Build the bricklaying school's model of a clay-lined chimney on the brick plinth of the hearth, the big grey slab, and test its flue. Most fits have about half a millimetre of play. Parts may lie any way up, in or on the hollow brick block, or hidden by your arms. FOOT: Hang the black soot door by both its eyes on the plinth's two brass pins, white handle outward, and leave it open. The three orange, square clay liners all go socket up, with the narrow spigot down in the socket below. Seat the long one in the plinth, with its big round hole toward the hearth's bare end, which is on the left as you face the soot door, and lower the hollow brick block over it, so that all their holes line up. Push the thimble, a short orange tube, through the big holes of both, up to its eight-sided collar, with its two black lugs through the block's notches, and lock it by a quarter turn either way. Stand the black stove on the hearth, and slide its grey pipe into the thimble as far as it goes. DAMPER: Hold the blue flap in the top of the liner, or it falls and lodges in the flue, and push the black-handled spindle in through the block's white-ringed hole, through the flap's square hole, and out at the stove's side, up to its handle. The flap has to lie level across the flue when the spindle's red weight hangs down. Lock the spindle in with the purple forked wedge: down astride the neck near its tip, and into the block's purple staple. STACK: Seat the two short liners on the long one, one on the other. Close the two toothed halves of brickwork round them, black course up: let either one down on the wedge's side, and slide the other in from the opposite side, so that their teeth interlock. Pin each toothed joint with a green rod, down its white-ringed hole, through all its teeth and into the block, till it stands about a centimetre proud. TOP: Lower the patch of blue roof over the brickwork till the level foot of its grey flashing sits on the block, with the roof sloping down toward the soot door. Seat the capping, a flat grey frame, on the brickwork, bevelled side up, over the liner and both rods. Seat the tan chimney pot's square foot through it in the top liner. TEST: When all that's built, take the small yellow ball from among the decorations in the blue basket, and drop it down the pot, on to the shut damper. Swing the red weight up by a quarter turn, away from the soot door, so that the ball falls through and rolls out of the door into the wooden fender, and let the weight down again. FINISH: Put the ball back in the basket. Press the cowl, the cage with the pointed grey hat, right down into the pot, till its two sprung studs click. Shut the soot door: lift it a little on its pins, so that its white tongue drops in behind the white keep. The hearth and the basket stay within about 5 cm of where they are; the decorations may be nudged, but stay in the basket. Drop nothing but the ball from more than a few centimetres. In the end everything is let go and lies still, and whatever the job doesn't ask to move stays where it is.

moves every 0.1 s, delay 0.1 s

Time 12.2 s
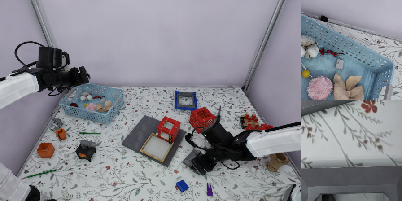C540 R546668348464587534570501572084 L424608412511556582596471507093

R502500501
R503500500
R502500501
R502500500
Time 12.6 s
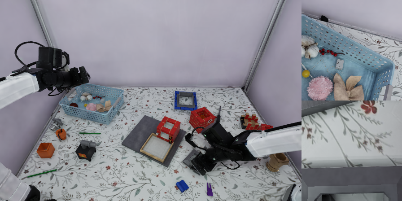C540 R546668348464587534570501572084 L424608412511556582596471507093

R502500500
R502500500
R502500500
R502500500
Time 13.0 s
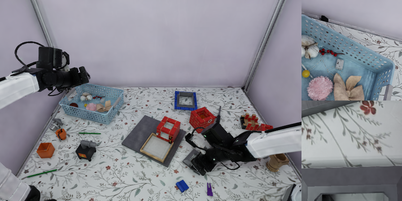C540 R546668348464586535570500571084 L424608412511556582596471507093

R502500500
R502500499
R501500499500500499514 L508495499503504498500
R501500499500500500510 L516491498507507496500
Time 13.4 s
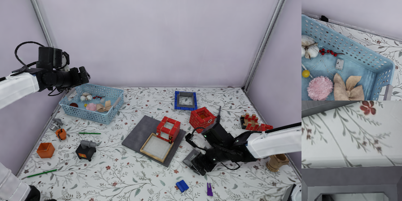C540 R546668348464586535570500571084 L424608412511556582596471507093

R501500500500500500509 L528489489511512494489
R499498502 L536486480514516492489
R497496502 L532479482514515493493
R500497499499499499500 L533474480515515493489
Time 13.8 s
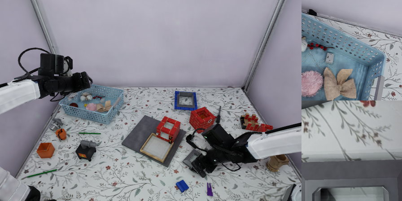C540 R547669347465587535570500571092 L429611408520553582594467498083

R503497496498499498500 L533477478515515493489
R505496494497500497500 L534487473513516493493
R507491492497499497500 L538489469513517493489
R509487490498498497500 L538485470514517492489
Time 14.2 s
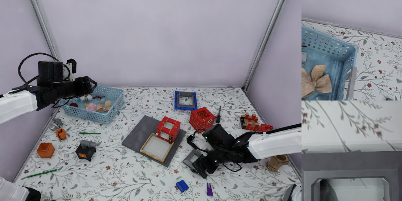C540 R549669345467588533570500571092 L438609401533544583591462483070

R508485492499498498500 L535485472514516492493
R507480493500495497500 L536484470514517492488
R508480493500492496500 L536484470515517491489
R508480494500490495500 L534485470514516491493
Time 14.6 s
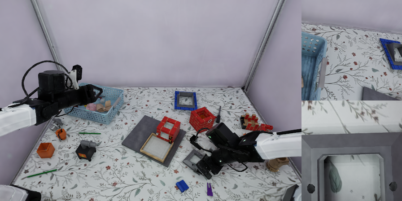C540 R552665343468589531570499572092 L447610391548535581585460467054

R506477499502487495490 L535484469514516491489
R506476502502484493490 L535483468515516490489
R505478503502483493493 L533482470514515490493
R505477505502482492488 L533483468514516489492
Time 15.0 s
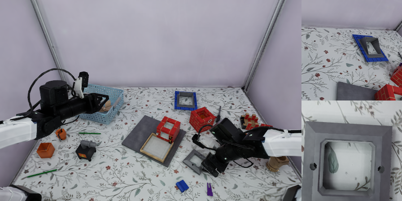C540 R555660342471591530563494577083 L457610382561525575577459451040

R506478506502480492488 L533482468514516489492
R505479506502481492493 L531483468514515489495
R505479508502480492489 L532483466514516489500
R506480508502480491489 L532482465514516488500
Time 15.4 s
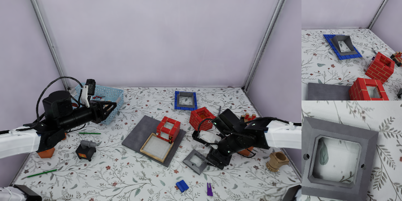C540 R557654345474592529551488585070 L467610373573514567566459436033

R506481508502481491493 L530483467513515489500
R507484509502481490489 L531487467513516489500
R508487508501480489489 L531490466512516490500
R508489509501481489493 L528492468511515490500
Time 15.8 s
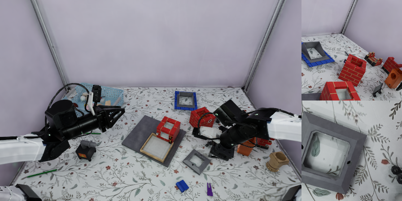C540 R559649348476593528537482591055 L476609363583501555552462423033

R508489510502481489492 L529492466510515490500
R509490511502481488492 L528493465511515490500
R509491511502482489495 L526495467509514491500
R510492513502481488500 L526501467507514494500
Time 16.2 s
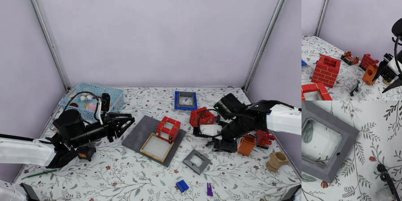C540 R561645351481594527520477595044 L486611353590493542537465414033

R511492513503480487500 L524503470506513495500
R509494512502482489500 L519503475504511496500
R509494514503481488500 L515507481502509498500
R509495516503480487500 L511507485501507499500
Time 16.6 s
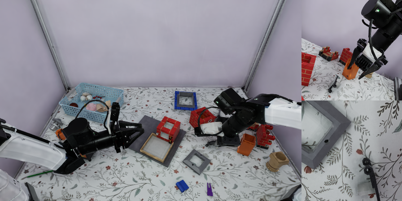C540 R564643354486595528504473596044 L494614345595491530526467409033

R508498519504481488500 L507503489501505499500
R506500520504484490500 L504501492501503499500
R504502515503488493500 L502497494502502498500
R501503514502491495500 L501496496502502498500
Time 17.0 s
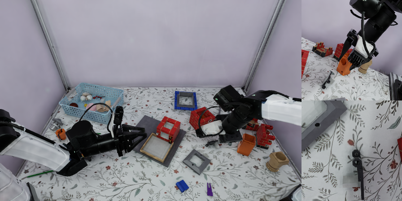C540 R567644358491596528487471595044 L496616343596491527523466409033

R498503513502494497500 L500497496
R497504513502495498500 L500498497
R497503513502496499500 L500499497
R498504511502497500500 L500500498
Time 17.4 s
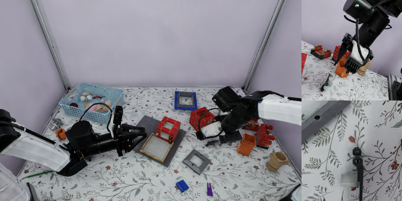C540 R568646359494596527481472594044 L496615343596489526522467408033

R499506508501498500500
R500506506500498499500
R500507504
R501507503
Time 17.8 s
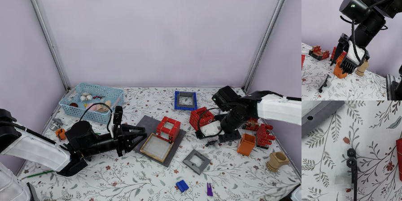C540 R568646360493596529481470594044 L496615342596489525521468408033

R500506503
R500505503
R500505503
R500504502
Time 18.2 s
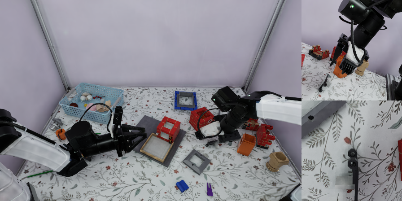C540 R568647360494596528480471594044 L496615342596489525521468408033

R500502502
hold
hold
hold
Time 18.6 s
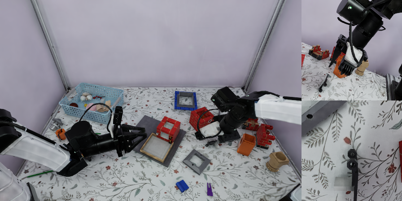C540 R568647361494596528479471593044 L496615342596489525521468408033

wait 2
R497502505502501502500
R495504511504502503500
R496513515503503503500
R498522516502504502500
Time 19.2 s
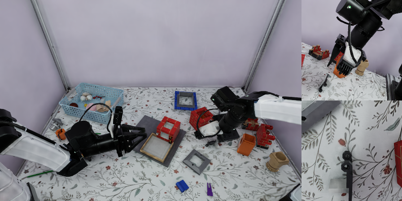C540 R567648363493595530479469593044 L496615342596489525521468408033

R500528514500504501500
R499527511500503501500
R498519509501503502500
R498515506501502502500
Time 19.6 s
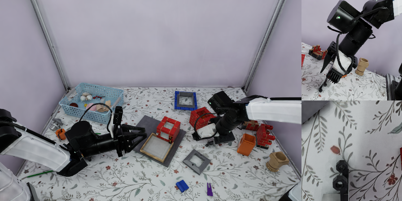C540 R567656366494596529481470594044 L496615342596489525521468408033

R499513504
R500513502
R500512500499501501500
R500510500
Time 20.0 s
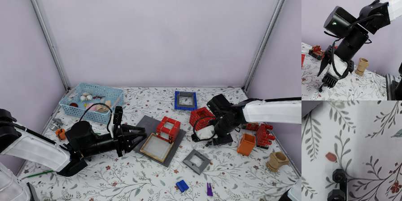C540 R568660368494595530482470594044 L496615342596489525521468408033

R500509499499501500500
R501510497498501500500
R501510495497501499500
R501508496
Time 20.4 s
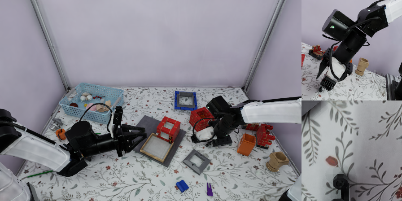C540 R568663368494596529482470594044 L496615342596489525521468408033

R501505497
R500502497
R500501497
R500501497
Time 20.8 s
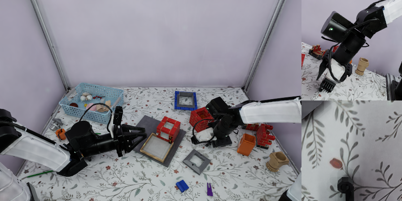C540 R568664367495596528482472594044 L496616342596489525521468408033

R500501497
R500501498
R500501498
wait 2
R500500499500500501460
R500500499500500501460
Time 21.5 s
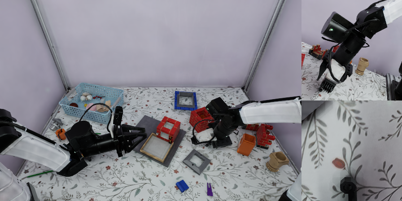C540 R568664367495596527483472595035 L496616342596489525521468408033

R500499500500500501473
R499498500500500500494
R499498501500500500494
R499498501501500500494
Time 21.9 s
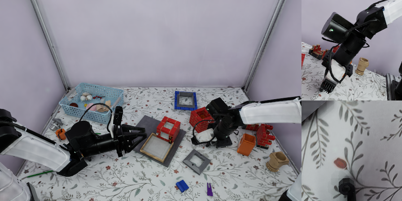C540 R568665367495596527483473595006 L496616342596489525521468408033

R500499501
hold
R502497497499500500494
R503496494497500499494
R500488495498501501494
R498481497498502502494
R489470504502504508494
R479461512506505514494
R470457516509507520494
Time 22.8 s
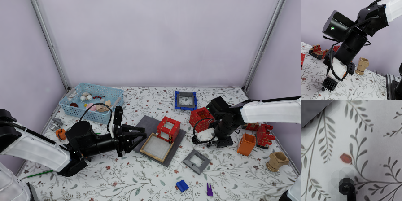C540 R568662366494597526486474595006 L496616342596489525521468408033

R466457516510508524494
R463458515510509527494
R461457516510509529494
R459456514508508530494
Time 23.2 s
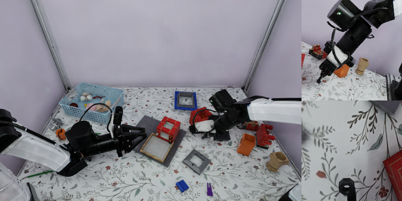C540 R561653369479592534500466594006 L496616342596489525521468408033

R459456511507507531494
R459456507505506531494
R459455505504505532494
R460455502502504532494
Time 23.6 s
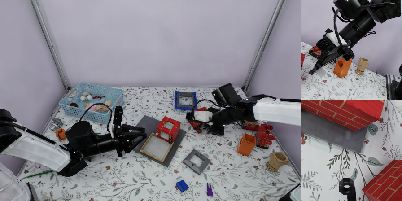C540 R552643372461582541518464591006 L496616342596489525521468408033

R460456500501503532494
R461456498499501532494
R461455496499500533494
R462453494498499533494
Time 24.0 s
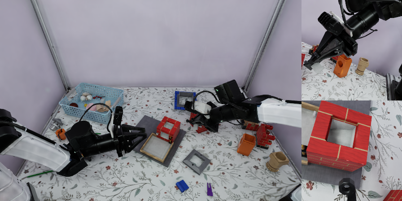C540 R543634372443570542532472590006 L496616342596489525521468408033

R463452492497497533494
R463450490496495532494
R464450489495494532494
R465451486494492531494
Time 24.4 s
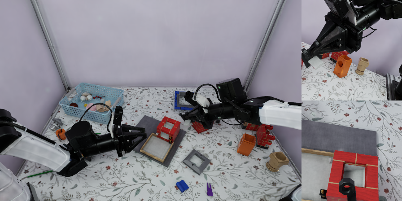C540 R534625370426555539539487591006 L496616342596489525521468408033

R467452484494491531494
R468452482494489530494
R470453481494488530494
R471454479494485529494
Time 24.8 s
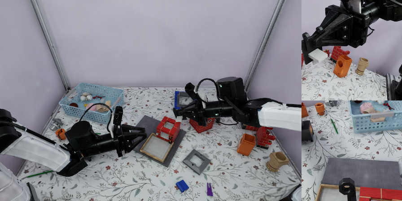C540 R526616367413538531535506593006 L496616342596489525521468408033

R473457479493484527494
R475463477493482525494
R476468476493480524494
R480475473495478522494
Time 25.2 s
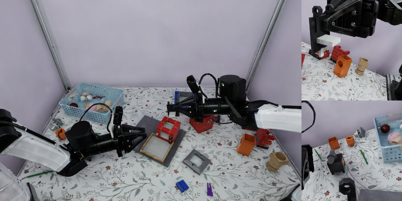C540 R519606362403518518521521595006 L496616342596489525521468408033

R482477472496477521494
R486482471498478518494
R489486472500479516494
R494489477502484512494
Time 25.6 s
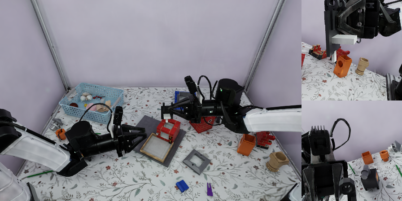C540 R514603356400501499499532595006 L496616342596489525521468408033

R496494483503488508494
R497497486503491506494
R497501489502493504494
R496506491501494503494
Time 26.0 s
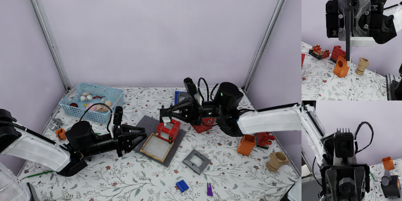C540 R513602352401494487486532594006 L496616342596489525521468408033

R497508493500495502494
R497508495500497501494
R497508496
R497505497
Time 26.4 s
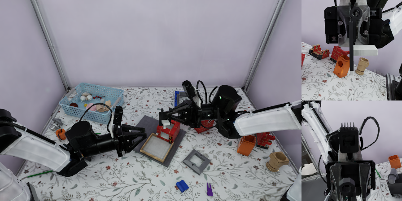C540 R513604350402493484482534592006 L496616342596489525521468408033

R497504497
R498503498
R498503498
R498503498
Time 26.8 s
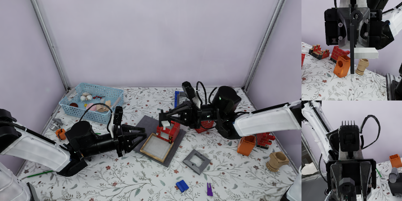C540 R513604350402493483482534592006 L496616342596489525521468408033

R498503498
R498502499
hold
hold
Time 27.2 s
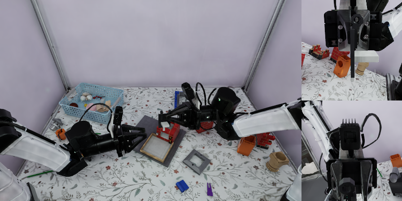C540 R512605350402493483481533592006 L496616342596489525521468408033

hold
hold
hold
hold
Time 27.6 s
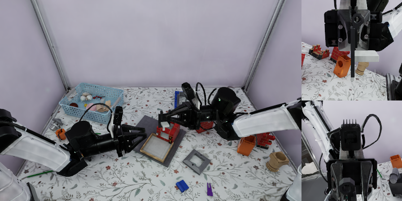C540 R512605350402492482481533593006 L496616342596489525521468408033

L503499503500498500500
L507499506500496499500
L517500507499497499507
L526500509499497499507
L530495511500498499506
L528492511
